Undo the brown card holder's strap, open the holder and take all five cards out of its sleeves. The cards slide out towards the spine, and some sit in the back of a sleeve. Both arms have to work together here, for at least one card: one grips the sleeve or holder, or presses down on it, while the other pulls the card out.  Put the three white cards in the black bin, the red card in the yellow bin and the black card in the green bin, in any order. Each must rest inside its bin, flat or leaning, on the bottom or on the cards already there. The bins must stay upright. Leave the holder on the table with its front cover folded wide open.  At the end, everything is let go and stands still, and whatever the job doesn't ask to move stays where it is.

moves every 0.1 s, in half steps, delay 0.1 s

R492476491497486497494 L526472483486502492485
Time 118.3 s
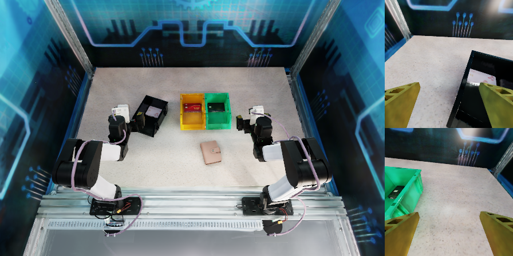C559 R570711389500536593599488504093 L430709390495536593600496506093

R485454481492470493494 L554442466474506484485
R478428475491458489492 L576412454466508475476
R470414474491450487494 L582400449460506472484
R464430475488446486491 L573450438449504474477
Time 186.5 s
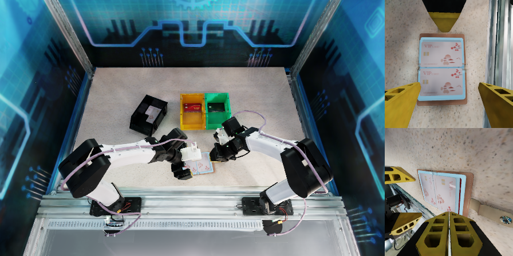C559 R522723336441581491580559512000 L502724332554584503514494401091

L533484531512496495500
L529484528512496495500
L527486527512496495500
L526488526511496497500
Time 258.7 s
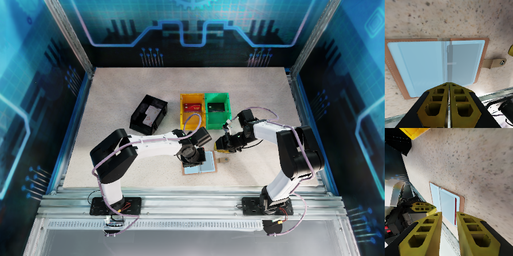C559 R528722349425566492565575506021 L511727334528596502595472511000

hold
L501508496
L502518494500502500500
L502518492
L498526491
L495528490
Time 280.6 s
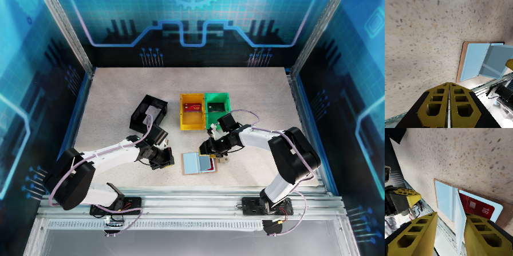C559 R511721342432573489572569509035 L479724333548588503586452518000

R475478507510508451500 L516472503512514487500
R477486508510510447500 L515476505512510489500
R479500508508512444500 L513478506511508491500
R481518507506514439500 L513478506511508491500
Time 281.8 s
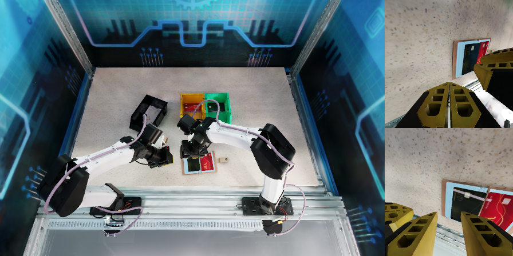C559 R501721338471596494593529521035 L483720333555584504583445508000

R555472510535452508509 L519504508
R538486511535448508509 L520506510498494499500
R522496517535446510511 L519506514498492499500
R513498519536446513506 L521504515498492499500
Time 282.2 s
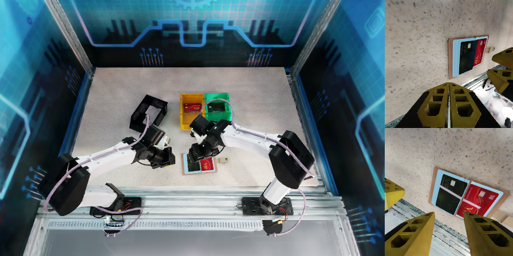C559 R509718336468595497584529546047 L485720332556583503583444506000

R507494519535446517509 L521506515498492501500
R501490517534446519506 L521506515498492501500
R497488516534446519509 L522504517498492501500
R498490514534446519507 L523500519500492500500
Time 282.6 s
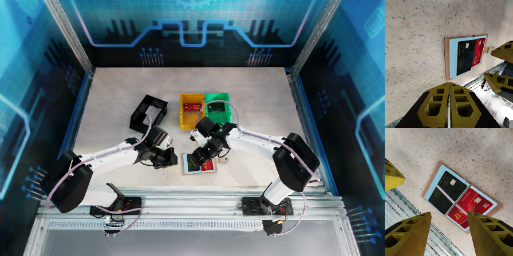C559 R511720336464593499570528566056 L487721332556583502582444507000

R498492514534446520510 L523500519500492500500
R498492514534446520506 L525498520502492501500
R497492516534446520509 L525500522502492501500
R496490513534444520506 L524500524502492501500
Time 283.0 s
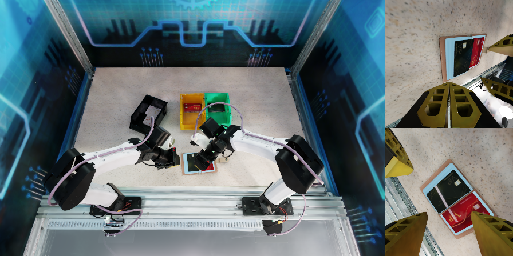C559 R512721336458591498549524584068 L490721332557582502582443507000

R494490513534444520521 L524500524501490502500
R495492511534444520518 L524500524501490502500
R495492509534444520509 L524500524502492501500
R497492510533444522500 L524502524502492501500
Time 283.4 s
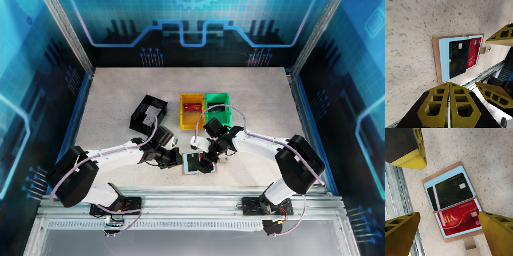C559 R512722336452587496521516597090 L493722332558581502581442507000

R497492510533446522500 L524502524502492501500
R498494508533444522500 L527500523502492501500
R496494507526460516500 L520500523501490502500
R496492507519474512500 L515500521501490502500
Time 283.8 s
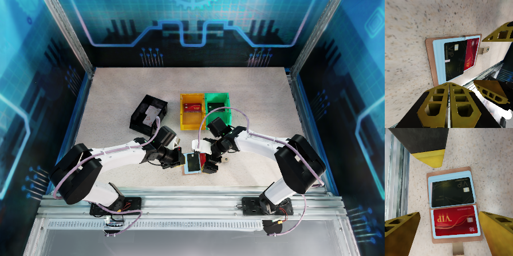C559 R513722336446584493495506600090 L496722333559581502580441507000

R496494507512486508500 L508502521501490502500
R498494508508492507500 L506502521501492502500
R498496508507496506500 L507502519501492504500
R498496508507498504500 L505504518501492504500
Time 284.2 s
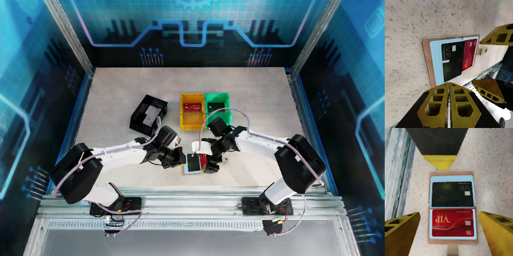C559 R512722336445583492490502599090 L496722333559580502580441507000

R500496506 L504502516501492504500
R501496504 L502502509
R499496504 L501500504
R499496502
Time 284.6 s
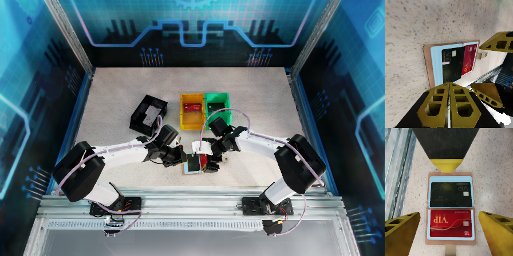C559 R512722337444582493489500599090 L497722335558581505581442510000

R500496500
hold
hold
hold
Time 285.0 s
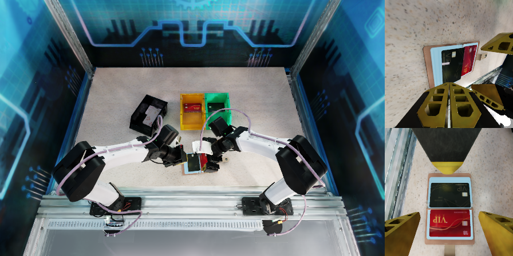C559 R512721337443582494489499599090 L497722335558582505581442510000

hold
R493510502 L504520501
R487518502502502501500 L509534505
R487522502 L509536505
R485530502500504500500 L505534504
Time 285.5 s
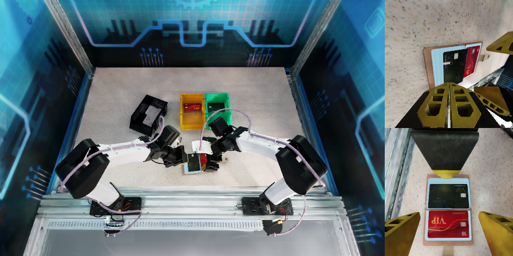C559 R511722337442581496489497599090 L498726336556582504582444511000

R480532503 L501528502
R480534503498504499500 L496532499
R485530502 L492532493
R491524502 L488526490
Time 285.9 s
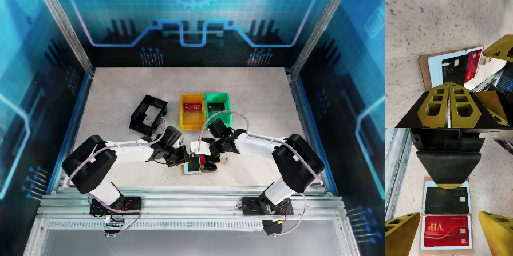C559 R509723338440580497489496599090 L500728337558581505581442510000

R494520500497504495500 L488518490
R496520499497504495500 L484520489
R499522496495502494500 L479526487
R501522496496504493500 L479526487
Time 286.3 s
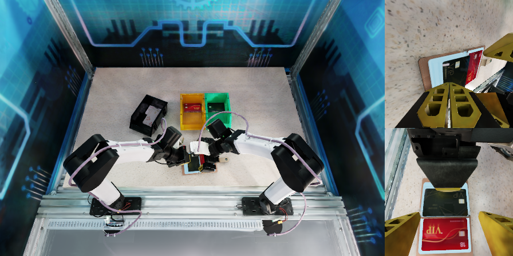C559 R508724338439579498489495599090 L500728338559581506580441509000

R501518496496502493500 L476528489
R501510498 L476528491
R500506500 L476528489
R499500502 L475528486
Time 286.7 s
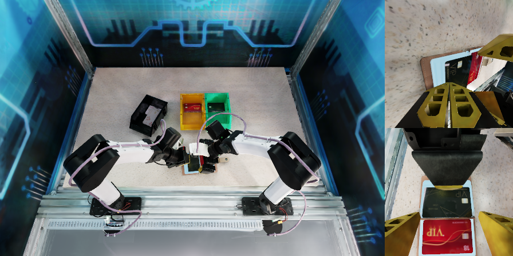C559 R508726338442581497490497599090 L500729337559580506580440509000

L475528486494502505500
L474528484494502505500
L474528484494502505500
L474528484496502507500
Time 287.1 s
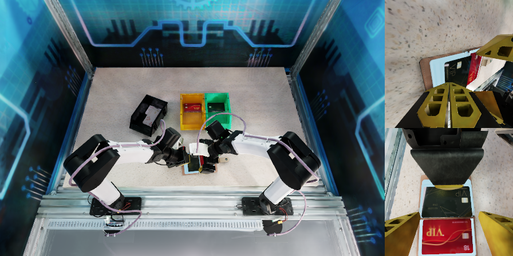C559 R509727338442581497491497600090 L500729338560579507579439508000

L475526484495500509500
L474528484495500509500
L474526484495500509500
L474528484493500508500
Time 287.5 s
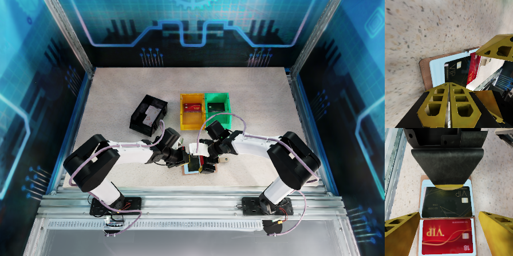C559 R509727338442581497490497600090 L500729338561579507578438508000

L474526484493500510500
L474528484495500511500
L474526484495500511500
L474526484493500510500
L474526482493500510500
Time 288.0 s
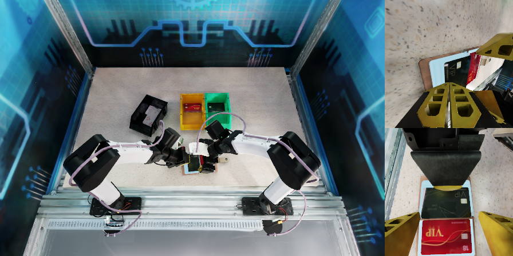C559 R508726338442581497490497599090 L500729338562578507578438508000

L476526482493500510500
L475524484493500510500
L475524484493500510500
L475524484493500510500
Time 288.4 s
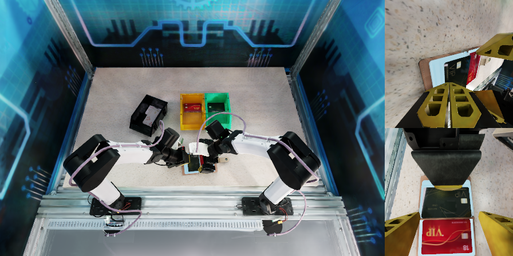C559 R508726338442581497490497600090 L500729338562578507578437507000

R501506496 L477524485493500510500
R502510494498500499500 L477524485493500510500
R502512494 L477524485493500510500
R504510495 L477524485493498510500
R503506497 L477524485493498510500
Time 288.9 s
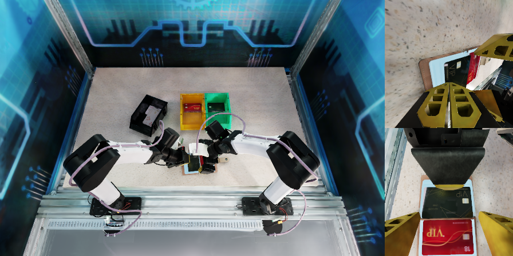C559 R508727337443582496490498599090 L500729338562578507578437507000

R503508497498500499500 L477524485493498510500
R503512497 L477524485493498510500
R503514497496500499500 L477524485493498510500
R503512497 L477524485493498510500
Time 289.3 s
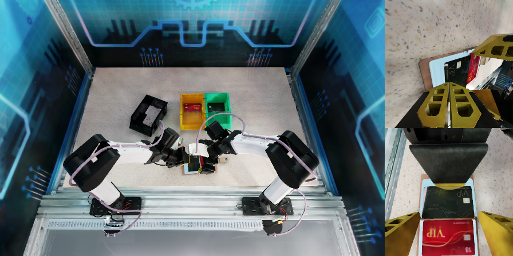C559 R509728337443582495490499600090 L500729338563578507577437507000

R501508498 L477524485492498512500
R501504498 L477524485492498512500
R501504498 L477524485492498512500
R501504498 L477524485492498512500
R501504498 L477524485492498512500
R501504498 L477524485492498512500
R501504498 L477524485492498512500
R501504498 L477524485492498512500
R501504498 L477524485492498512500
R501504498 L477524485492498512500
R501504498500500500489 L477524485492498512500
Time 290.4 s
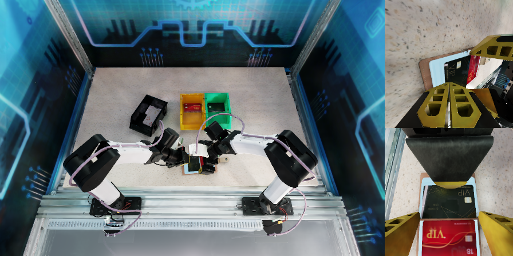C559 R509729337444582495490499600090 L500729338563578507577437507000

R501504498500500500489 L477524485492498512500
R501504498500500500493 L477524485492498512500
R501504498500500500495 L477524485492498512500
R501504498500500500495 L477524485492498512500
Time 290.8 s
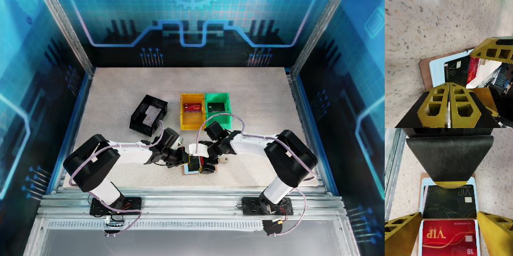C559 R509729337443582495490500600084 L500729338563577507577437507000

R501504498500500500495 L477524485492498512500
R501504498500500500505 L477524485492498512500
L477524485492498512500
L477524485492498512500
L477524485492498512500
L477524485492498512500
L477524485492498512500
L477524485492498512500
L477524485492498512500
L477524485492498512500
L477524485492498512500
R502502501 L475528484492498512500
R502500501 L472534483492498512500
R504500501 L467538484492498512500
R508500500500502500500 L465542483492498512500
R515500500 L465542483494498515500
R519500499500498500500 L465542483493498517500
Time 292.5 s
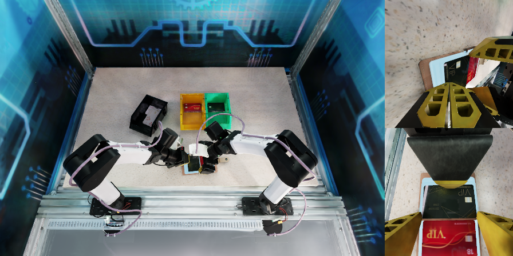C559 R509729337443582495490500600084 L500729338565576507576435506000

R531498501 L465542483492498519500
R544498500 L465542483492496519500
R556498502 L465542483490496520500
R566494503502500494500 L463544483490496520500
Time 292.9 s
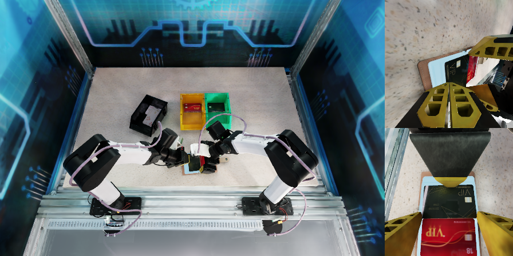C559 R510729337440580493489500599084 L500729338566575507575434504000

R572492503500502492500 L464542481490496520500
R576492504501502490500 L464542481490496520500
R575492501502502488500 L465540479488494519500
R569494500502502488500 L466538480488496519500
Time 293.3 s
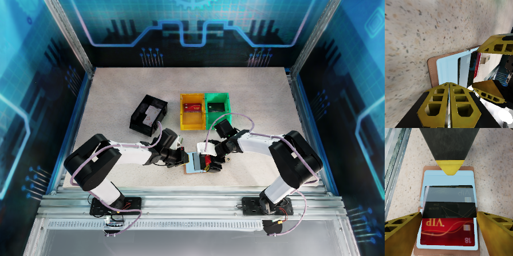C559 R516728338439579493489500599084 L500730338566575508575434504000

R561494499501500490500 L467538478488496519500
R543494496503500490500 L467538478488496519500
R535488496502500492500 L467538478488496519500
R528482496502500492500 L467538478488496519500
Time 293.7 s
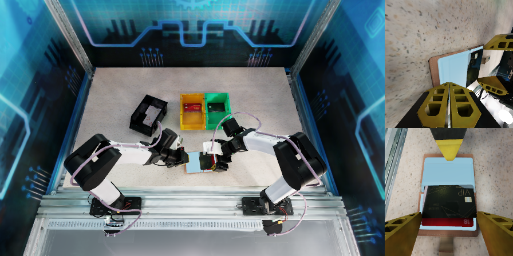C559 R522729339441580494490500599084 L500730338566575508575434504000

R526478495502500494500 L467538478488496519500
R525474495 L467538478488496519500
R524470497 L467538478488496519500
R521472498 L467538478488496519500
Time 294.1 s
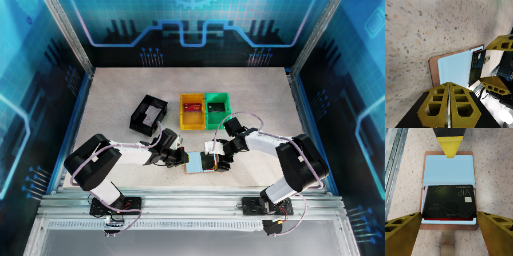C559 R524727339442581494490500599084 L500730338566575508575434504000

R517476499 L467538478488496519500
R513478500 L467538478486496519500
R510478501 L467538478486496519500
R510478503 L467538478488496519500
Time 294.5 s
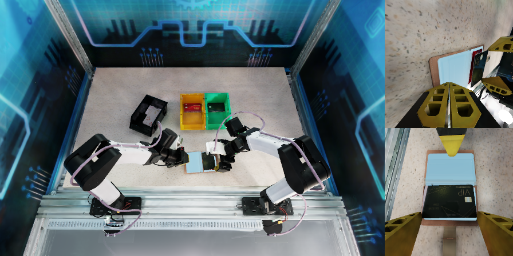C559 R526727338442581493490501599084 L500730338566575508575434504000

R510478503 L467536478488496519500
R507480504 L467538478488496519500
R505486504 L467538478486496519500
R504496501 L467538478488496519500
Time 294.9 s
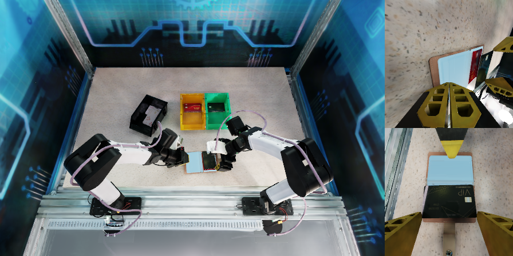C559 R526724339442581495489499599084 L500730338566575508575434504000

L467538478488496519500
L467538478488496519500
L467538478486496519500
L467536478488496519500
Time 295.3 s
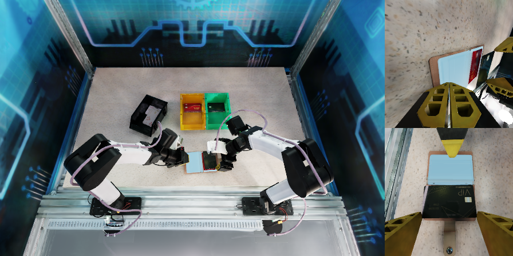C559 R527724338443582494489500599084 L500730338566575508575434504000

L467538478488496519500
R505462531501502490500 L477504485488496519500
R510426559502504480500 L487472494488496519500
R516404588502506471500 L493450496494504519500
R525418583494506463500 L502430499504514514500
R539464559483506459500 L518422503517524505500
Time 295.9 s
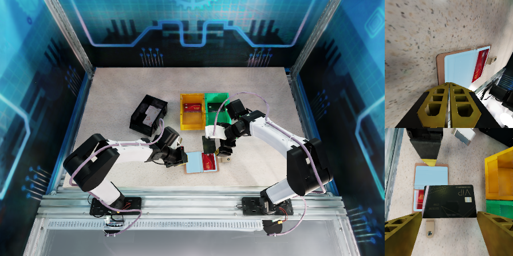C559 R526705355448585505493490599084 L496730337555584503583445508000

R543492546479506458500 L536414511526530495500
R542506540480506463500 L547414512531532488500
R538508549483504466500 L547422512531534486514
R533510558487504467500 L545428516532534484509
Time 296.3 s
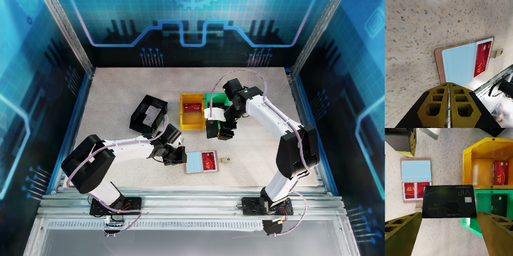C559 R530700367462593504495494600084 L496727336550586501586450494003

R531512564489504467500 L547432518532534482506
R527520537487502473500 L547434518529526481500
R526526539487502475500 L547436518529528481509
R528530548486502477500 L549436519530530482509
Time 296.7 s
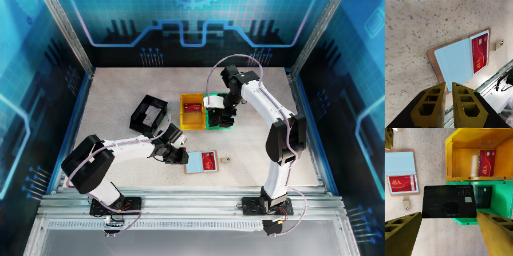C559 R532698378472596505497494600084 L497726336550587500585451480013

R524530568488504476500 L550436521533534481505
R523540571489502480500 L554440520535536481510
R518550566486500483500 L553444520535538481510
R514554550484500489500 L553446518532536482505
